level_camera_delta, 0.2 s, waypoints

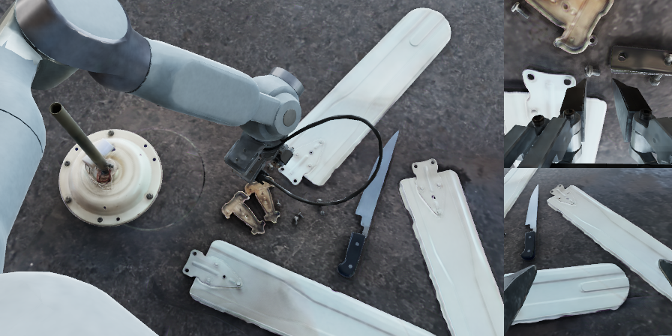R 256 964 31, 36 60 72, 89 3 -46, 101. L 34 1143 444, 5 99 11, -81 -3 59, 22. Camera 1172, 0 94 35, 100 0 0

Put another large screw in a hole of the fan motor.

L503501495502483499499
